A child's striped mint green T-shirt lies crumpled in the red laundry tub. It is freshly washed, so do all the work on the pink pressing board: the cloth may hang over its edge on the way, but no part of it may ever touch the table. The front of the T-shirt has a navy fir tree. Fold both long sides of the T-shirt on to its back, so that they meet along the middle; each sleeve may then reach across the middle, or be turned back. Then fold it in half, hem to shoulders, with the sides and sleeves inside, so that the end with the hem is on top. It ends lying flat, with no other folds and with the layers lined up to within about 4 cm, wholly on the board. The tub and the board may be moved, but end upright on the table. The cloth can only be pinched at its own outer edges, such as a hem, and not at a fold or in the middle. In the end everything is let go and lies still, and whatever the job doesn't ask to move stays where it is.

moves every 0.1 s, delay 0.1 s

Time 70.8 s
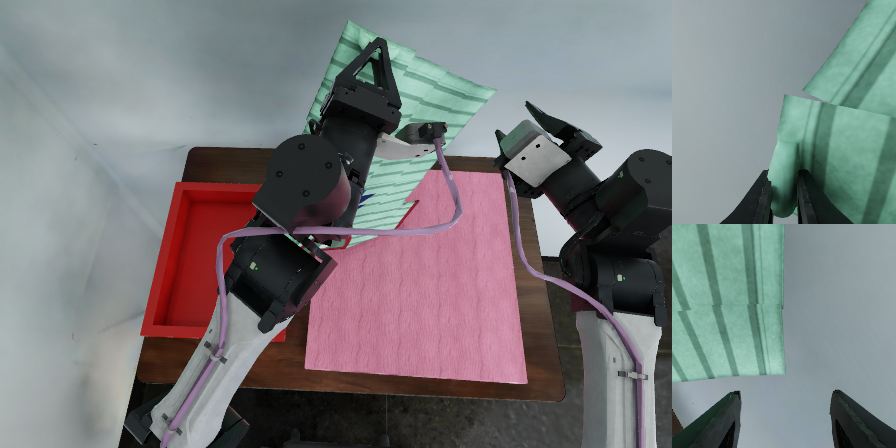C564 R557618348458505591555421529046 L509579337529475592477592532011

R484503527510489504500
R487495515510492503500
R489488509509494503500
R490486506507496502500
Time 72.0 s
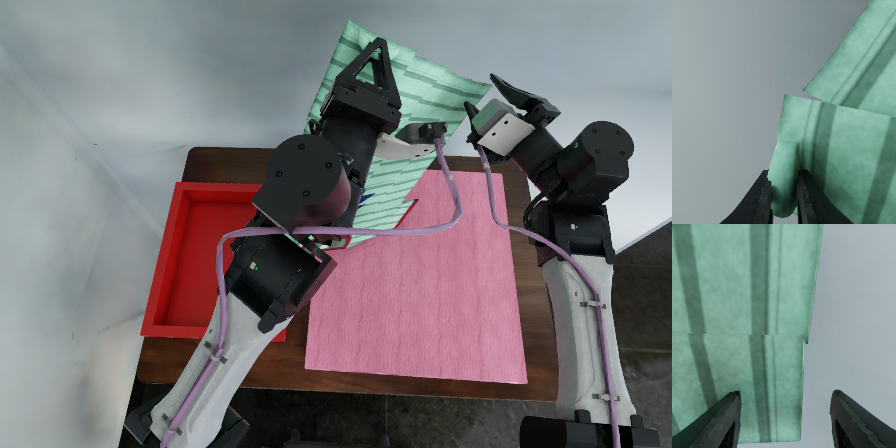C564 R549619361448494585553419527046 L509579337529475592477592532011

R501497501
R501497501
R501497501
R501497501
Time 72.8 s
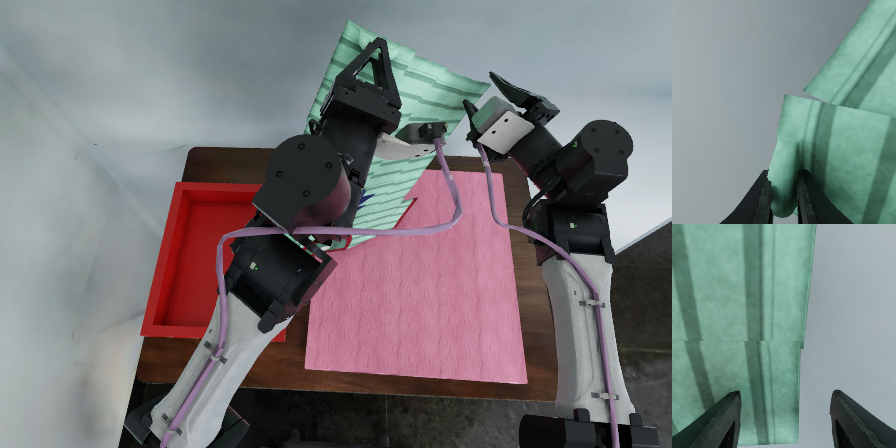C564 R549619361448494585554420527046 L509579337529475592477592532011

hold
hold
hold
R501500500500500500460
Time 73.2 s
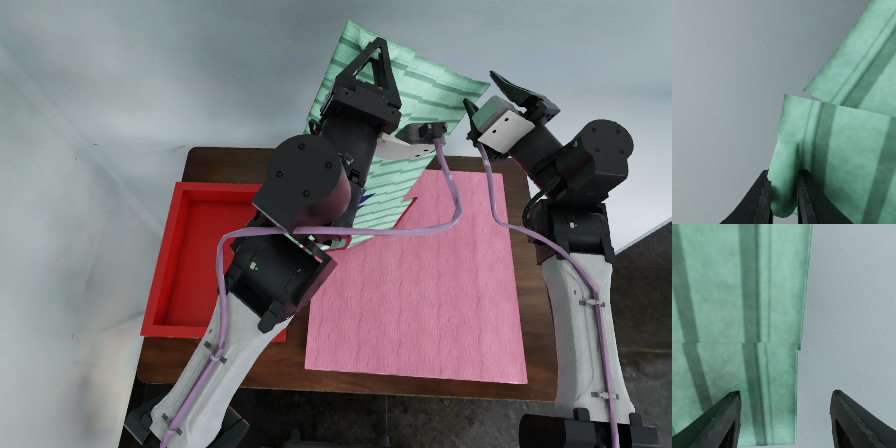C564 R549618361448493585554420527046 L509579337529475592477592532011

R501500500500500500460
R501500500500500500476
R501500500500500500490
R501500500500500500490
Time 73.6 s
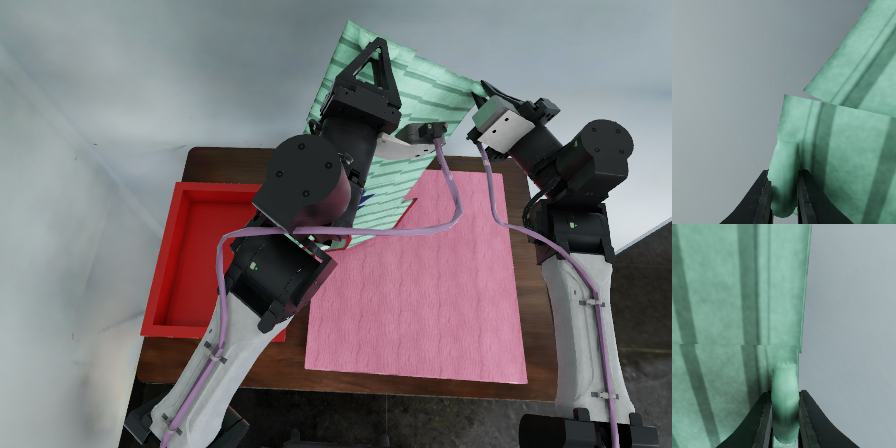C564 R549618361448493585554420527011 L509579337529475592477592532011

R501500500500500500490
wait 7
R503496500505504496506 L499505507500499499500
R506491501509508492500 L499509513501498497500
R510487501513512488500 L499514519501497496500
R512485500514515485500 L498517523500496496500
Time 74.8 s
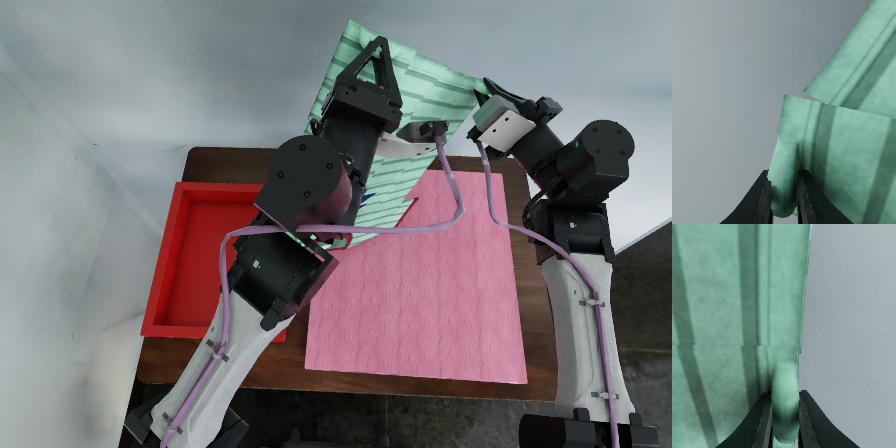C564 R551617362451491587551417520011 L510581339528473592478592533011

R512483499515516484500 L496516524501496495500
R512482497516517483500 L496514524502496494500
R512479495516518483500 L498520527501496495500
R513477493516519482500 L499522529500496495500
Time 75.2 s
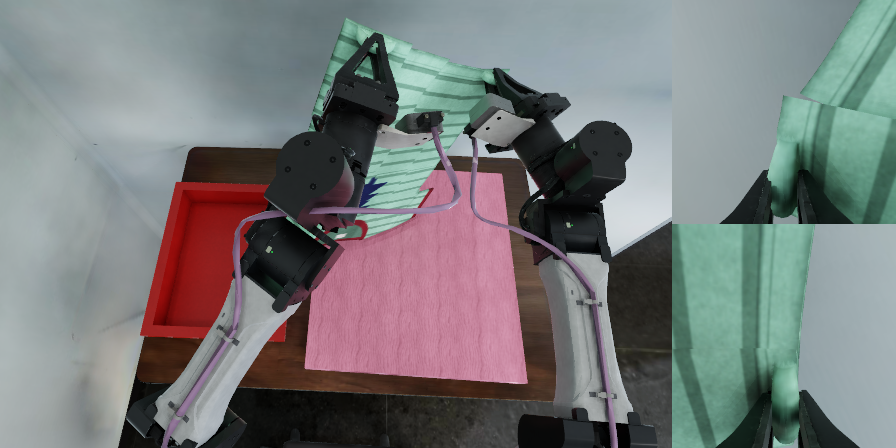C564 R554614365462486592540409503011 L509583344524469592481592536011

R514474491516519482500 L500525531500496495500
R515471489516520482500 L501529535499496495500
R516471489515520483500 L502535538498495496500
R515471489515521483500 L503536539498495496500
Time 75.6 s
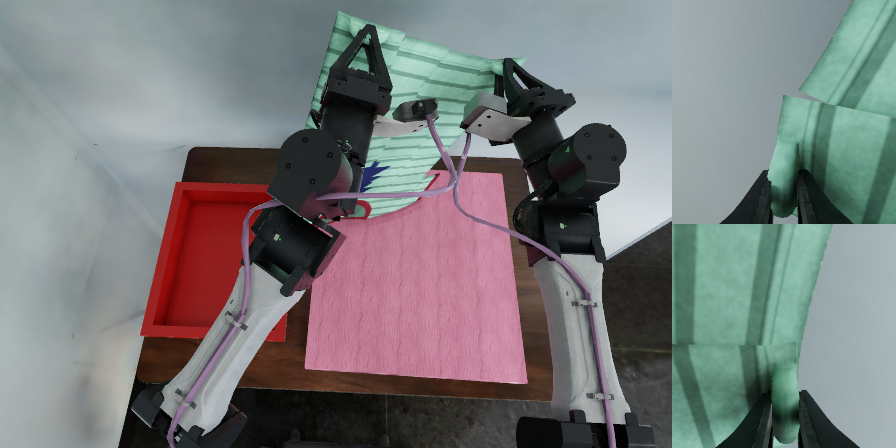C564 R558610366474480595524404486011 L508584349520464591486591539011

R515471489514521483500 L503537538497495496500
R516470489514522483500 L502536538498496496500
R517469491514522483500 L501537540499497496500
R517468493515522483500 L500537542500497496500
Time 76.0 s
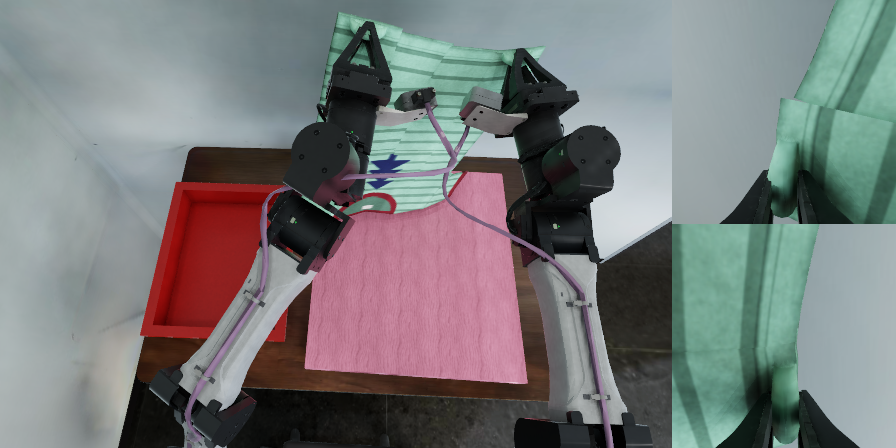C564 R562606366488474596506403475011 L508589357516462591489591540011

R515473502516518487500 L501536545503501498500
R512482511516513490500 L504534544505504500500
R509495518513509493500 L505529540507507501500
R506500515509507495500 L506520529506507501500
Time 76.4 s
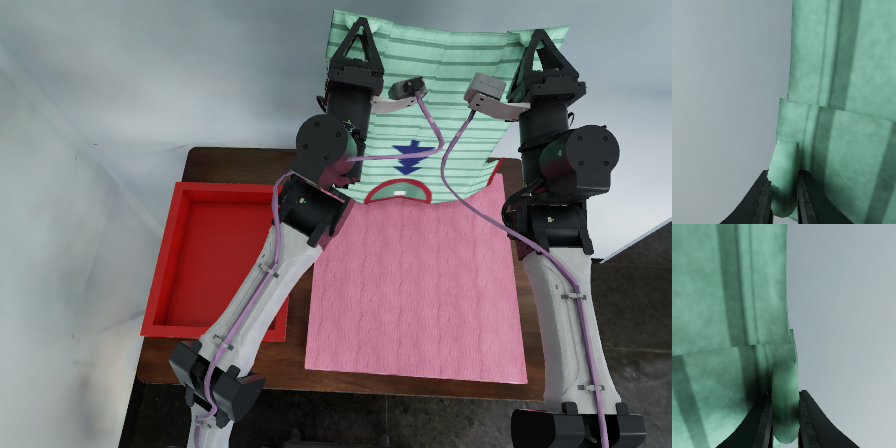C564 R566600370496462592492408462011 L507597369515457589491589545011

R505497510509505497500 L506514522506507501500
R505488504510503498500 L506510518506507502500
R505484501511502498500 L506511518506507502500
R503487502509502498500 L505517521503506503500
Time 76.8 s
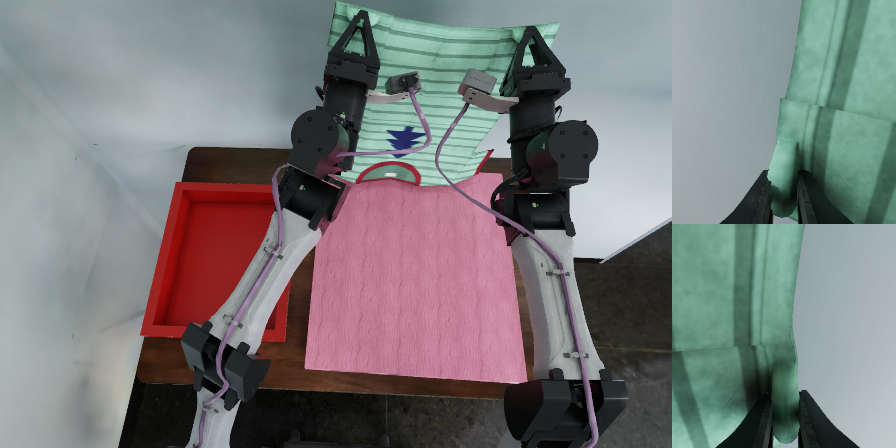C564 R566602375496457590490410457011 L507595372521448583495584554011

R502492503508501498500 L506523523501505503500
R502495505506501498500 L507525524500504503500
R502497505506501498500 L507525523500504503500
R502496504505501498500 L505525522499504503500
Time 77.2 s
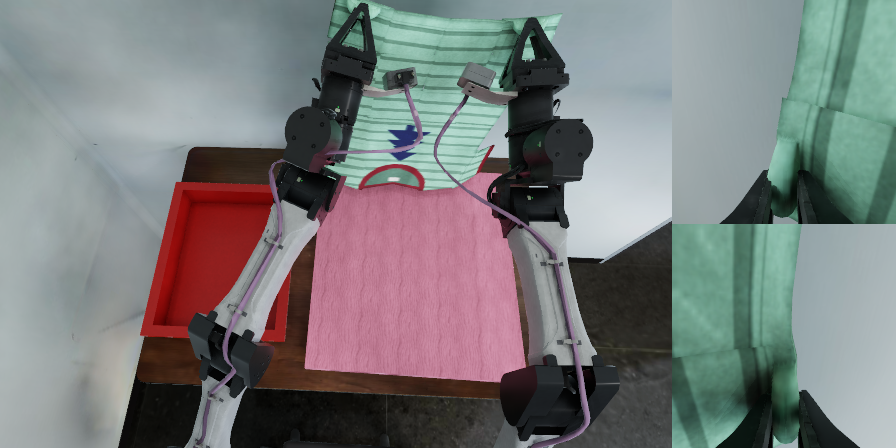C564 R566602377496453588490412453011 L508595375525443578496580559011

R502495500504501498500 L504525520497502503500
R502494498503501498500 L503524518496501502500
R502493496503501498500 L503522516495500502500
R502493496503501498500 L503523516495500502500
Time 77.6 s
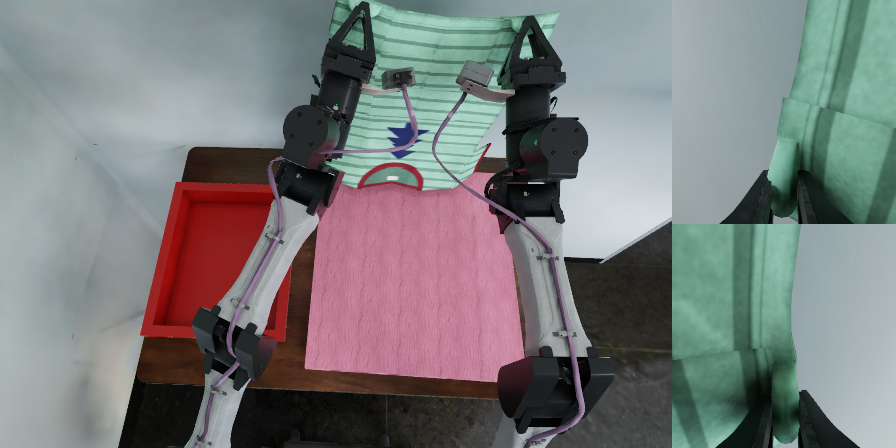C564 R566602378496451587490413451011 L508596376527442577497579561011

R502495497502501498500 L503524517495500502500
R502495497502501498500 L503524517495500502500
R502496498 L503523516495500501500
R502497498 L502518512496499501500
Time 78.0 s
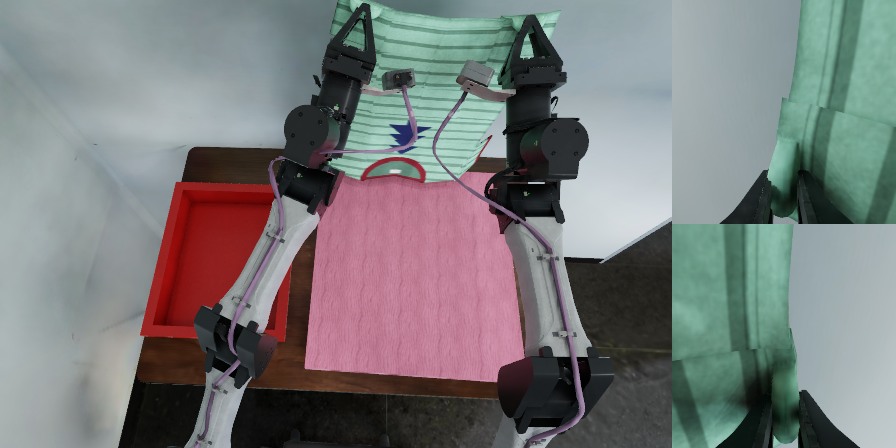C564 R566601378496450587490414450011 L509599378528444578496580559011

R502497498 L501509506497500500500
L500502502
hold
hold
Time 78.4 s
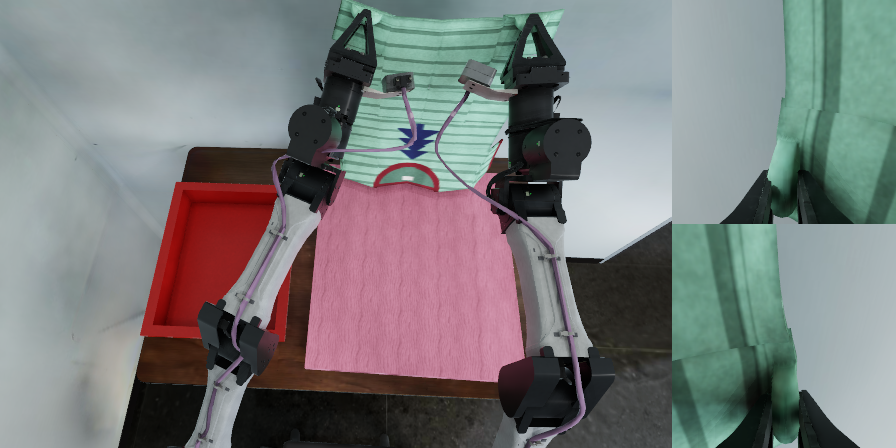C564 R567601378496450586488414450011 L509602380529446579496582558011

hold
hold
hold
hold
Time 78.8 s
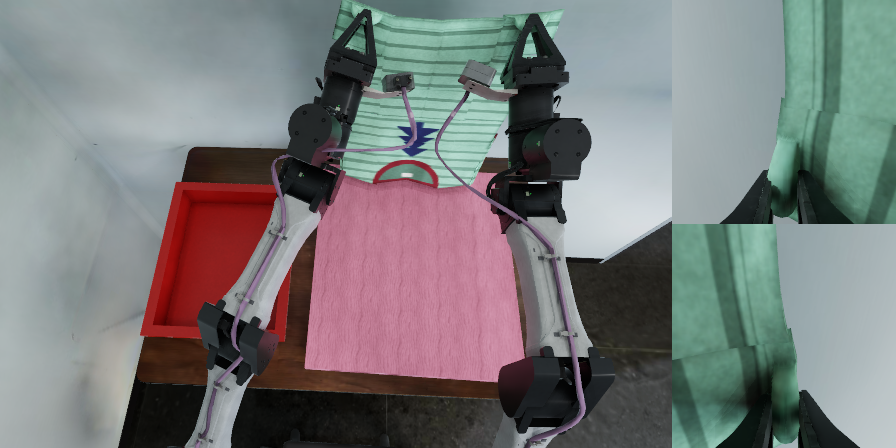C564 R567601378496450586488414450011 L509602380529446579496582557011

hold
hold
hold
hold
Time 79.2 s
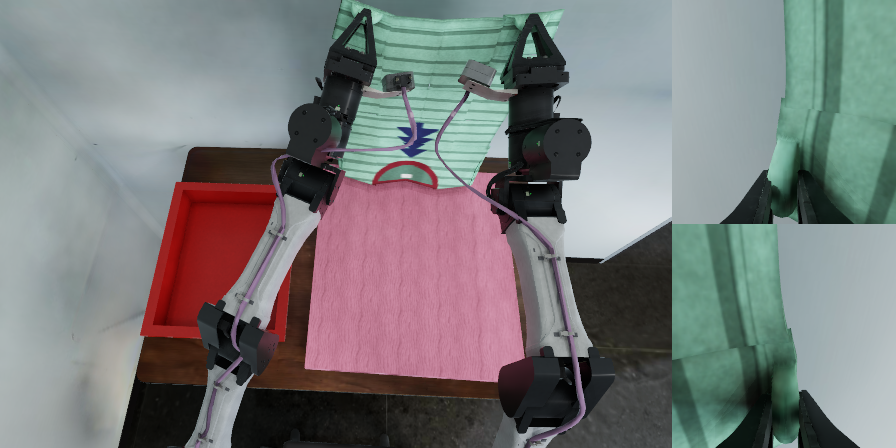C564 R567601378496450586488414450011 L509602379529446579496582557011

hold
hold
hold
hold
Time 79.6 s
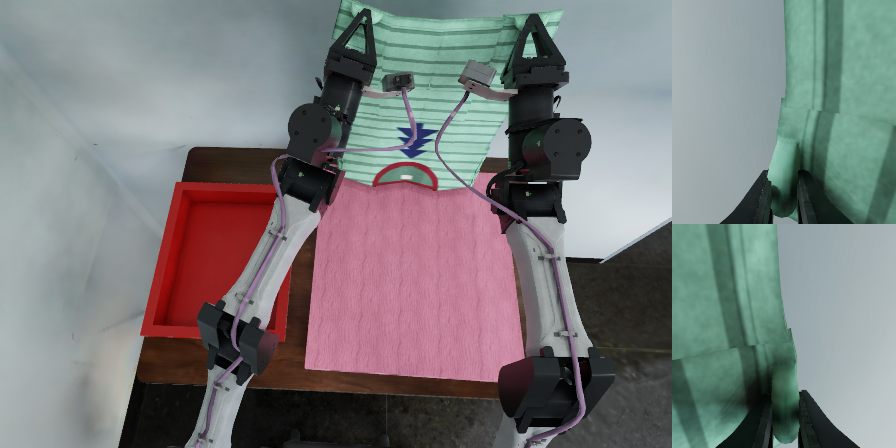C564 R567601378496450586488414450011 L509602380529446579496582557011

hold
hold
hold
hold
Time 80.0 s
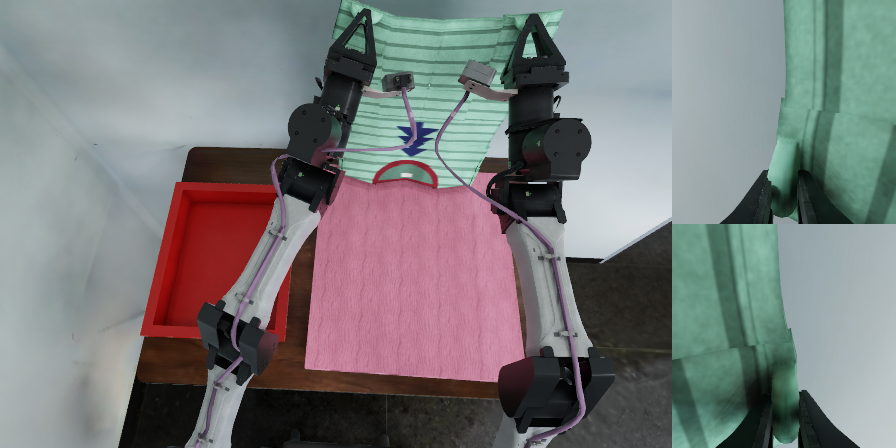C564 R567601378496450586488414450011 L509602380529446579496582557011

hold
hold
hold
hold
hold
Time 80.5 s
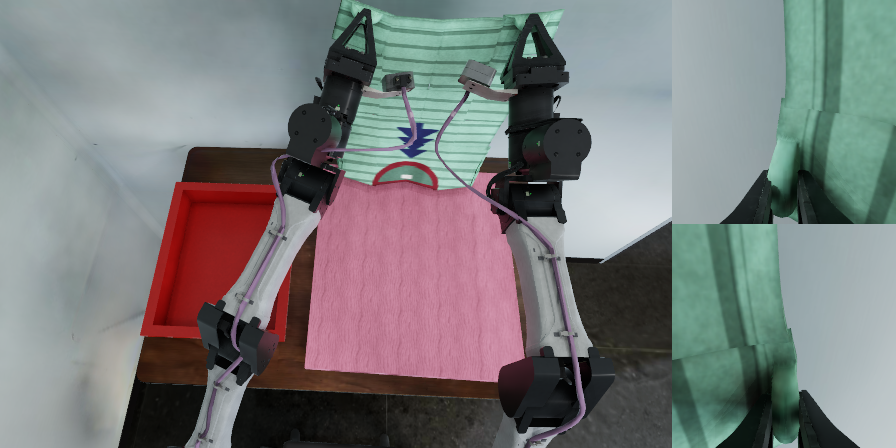C564 R567601378496450586488414450011 L509602380529446579496582557011

hold
hold
hold
hold
hold
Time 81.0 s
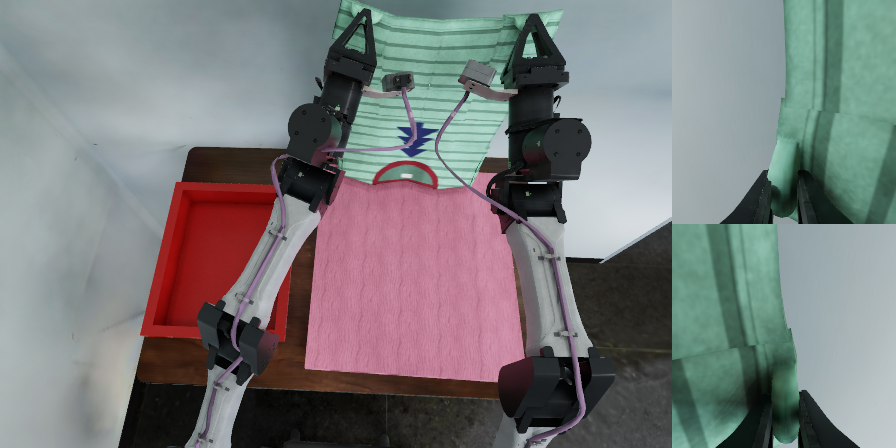C564 R567601378496450586488414450011 L509602380529446579496582557011

hold
hold
hold
hold
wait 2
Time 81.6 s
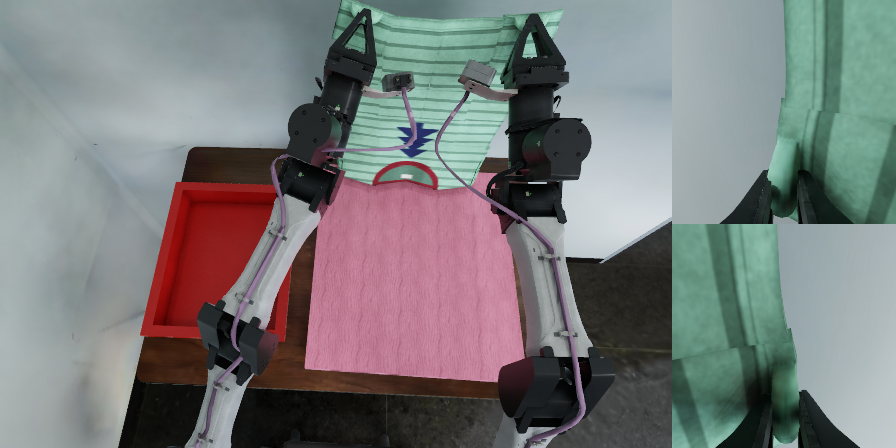C564 R567601378496450586488414450011 L509602380529446579496582557011

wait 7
R500501495 L499502495498493497500
R500502490 L498503490495487493500
R499502484 L498504484495487493500
R499496477 L497493473498489494500
R499490473505500500500 L491477463503492495500
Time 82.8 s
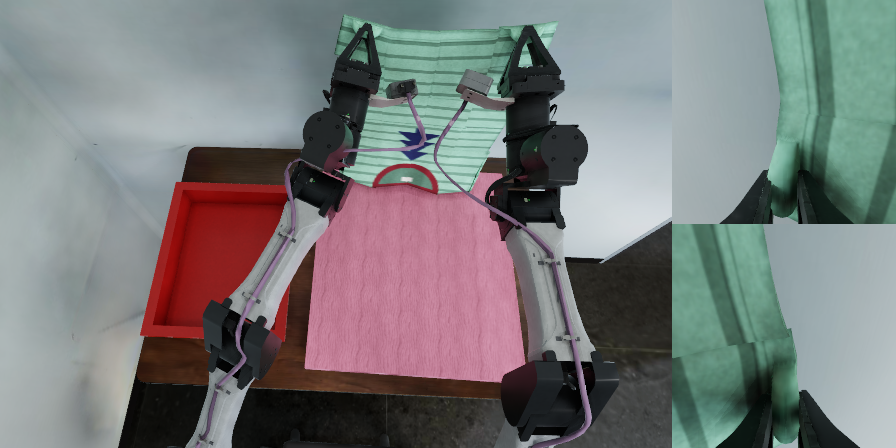C564 R567606376496454589488412454011 L512613381521455587493588547011

R499488472506500500500 L484466459507494495500
R498489473506500500500 L484465459508496495500
R498492475505500500500 L486471461508497496500
R498495476504500500500 L490478464507497497500
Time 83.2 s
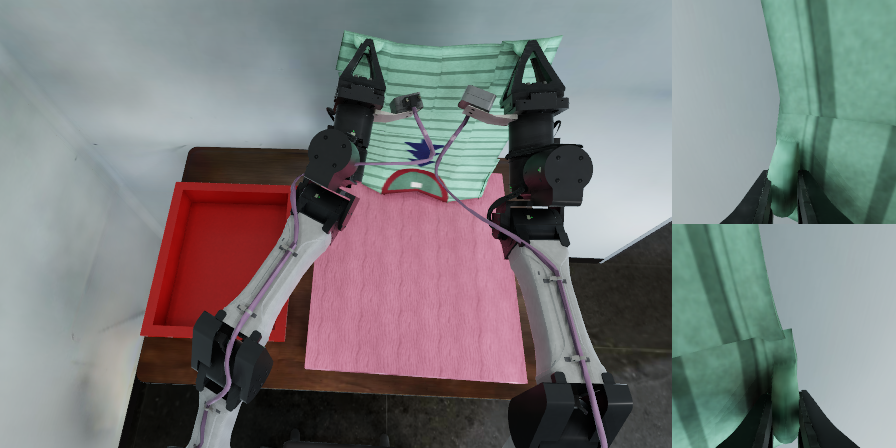C564 R566605368496453588488413452011 L509610374517453587493587549011

R498497477504500500500 L492483465506498498500
R498495483504500500500 L495482471505498498500
R498495484504500500500 L494480471505498498500
R498495485503500500500 L493479472505498498500
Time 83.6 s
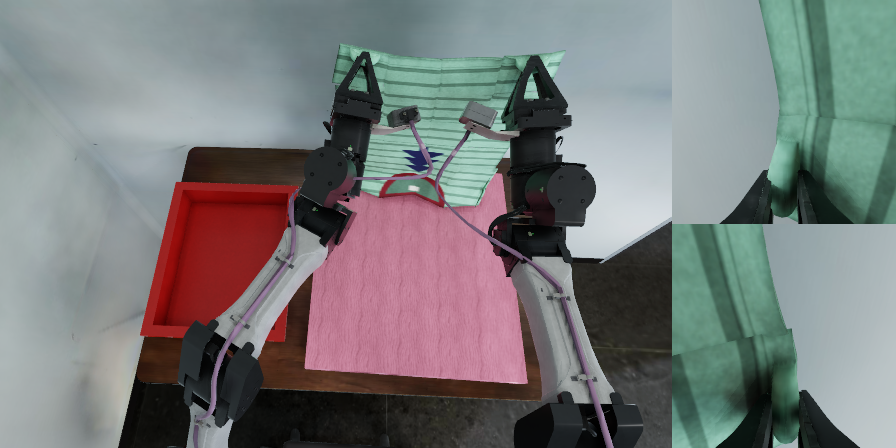C564 R566605363496452587488413452011 L509611369516452586493587549011

R498498485 L492481472505498498500
R498495488503500500500 L493480475505498498500
R499494489503500500500 L493480476505499498500
R499496490503500500500 L494483476504499498500
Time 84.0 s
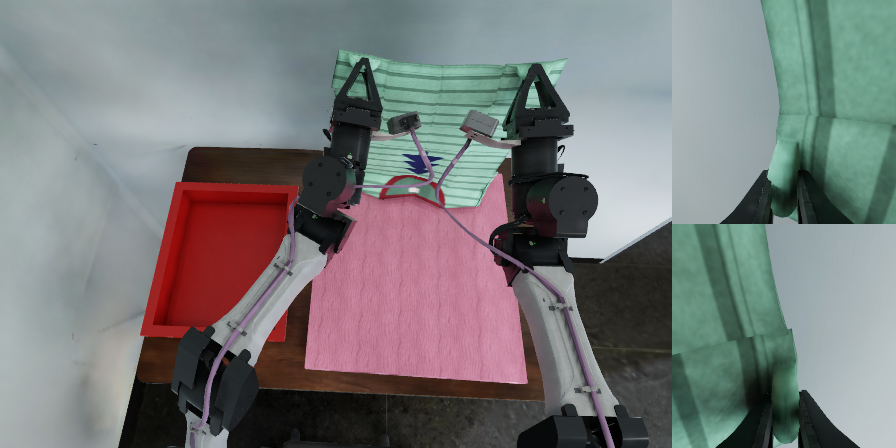C564 R566606360496451587488413451011 L509611366516451586493586550011

R498499489 L494484475503499499500
R498499488 L494483474504499499500
R498497490 L494482476504499499500
R499495493 L494482480504498498500
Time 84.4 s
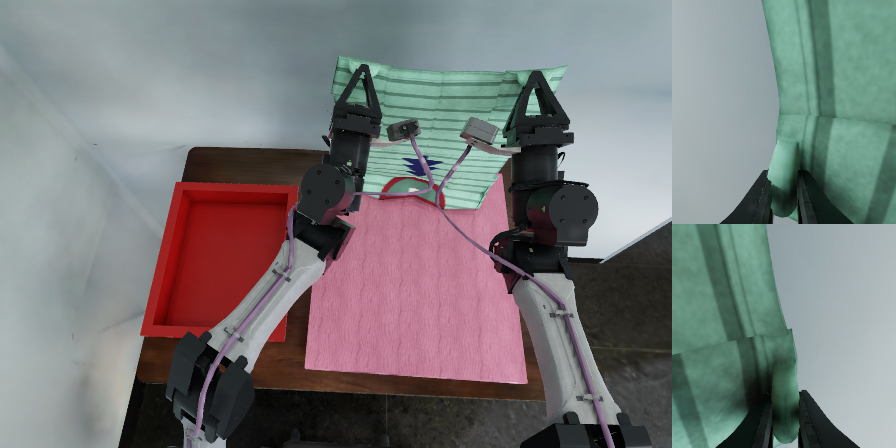C564 R566607358496452588488413452011 L508611363516451586493586550011

R498494495 L494482483504498498500
R498496497 L494484484503498499500
R499497497 L494484485503499499500
R499497497 L494484485503499499500
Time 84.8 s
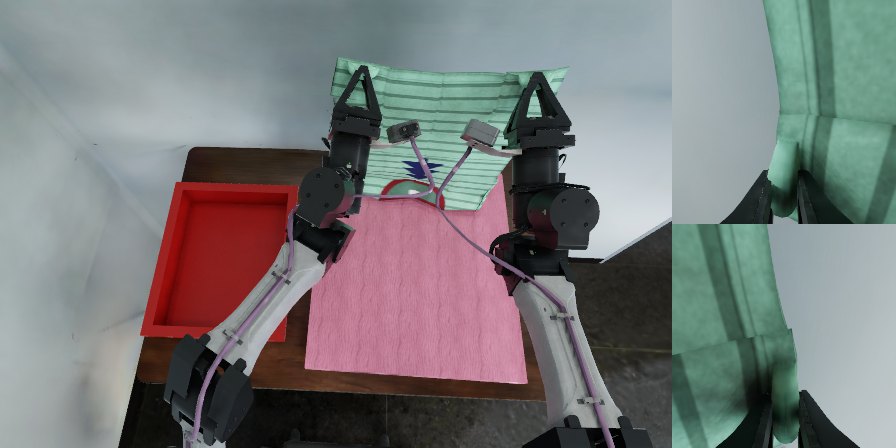C564 R566606357496451587488414451011 L508611362515451586493586551011

R499497497 L495485486503499499500
R499498498 L497488490
R499498499 L498495495
L500502501
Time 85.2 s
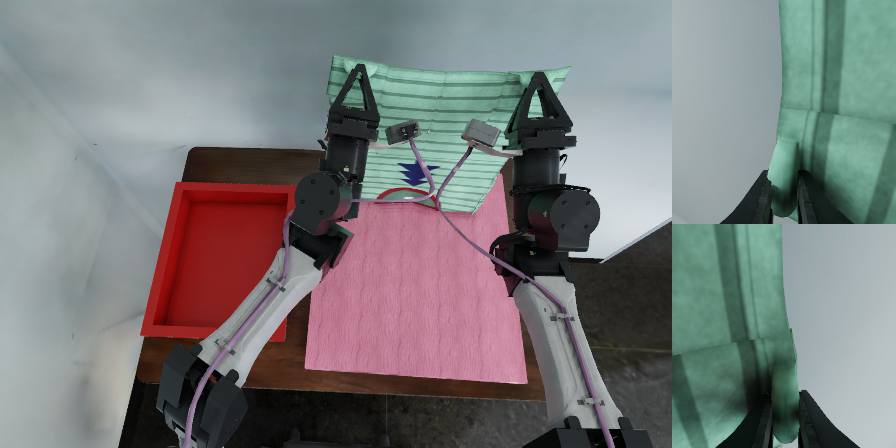C564 R566605356496449586488415449011 L507605358514447584494584554011

L501506503
L501505503
L501505503
L501503503
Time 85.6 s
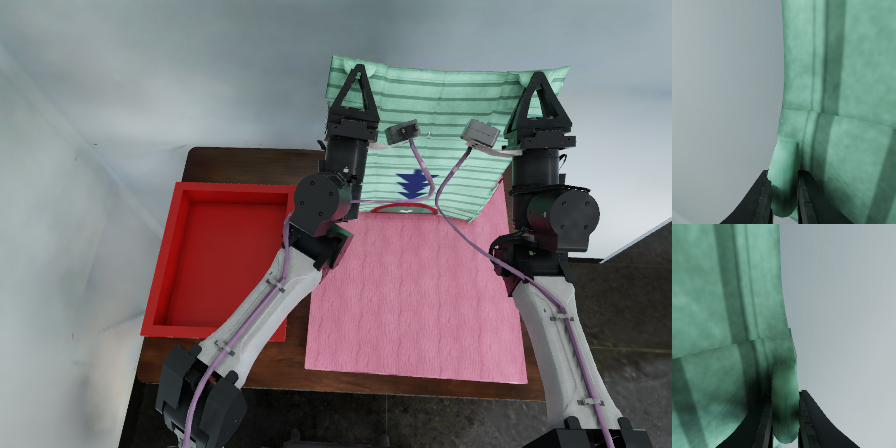C564 R566605356496449586488415449011 L507606358514448584494584553011

L501503503
L502503502
L502503502
L502503502
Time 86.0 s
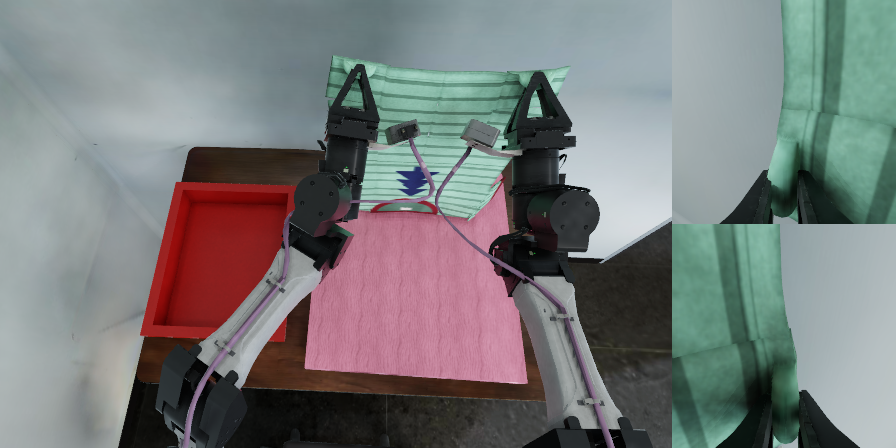C564 R566605356496449586488415449011 L507606358514448584494584553011

L501503502
L501503502
L502503502
L502503502
